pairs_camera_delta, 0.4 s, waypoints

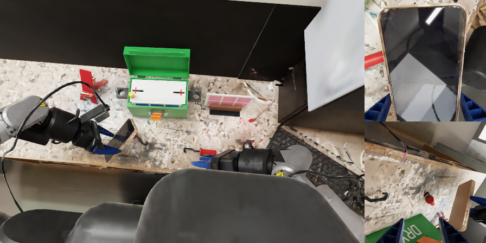R 53 123 768, -74 7 67, -65 16 -74, 39. L -232 75 816, 63 34 69, 44 58 -68, 75. Camera 914, 0 -26 -97

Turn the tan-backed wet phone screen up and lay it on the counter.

R: position x=+5 y=-3 z=+29 rotation rx=+14.3 ry=+11.4 rz=-22.0 grip=+1 | L: position x=-50 y=-1 z=+26 rotation rx=-1.9 ry=-17.5 rz=-0.9 grip=-25
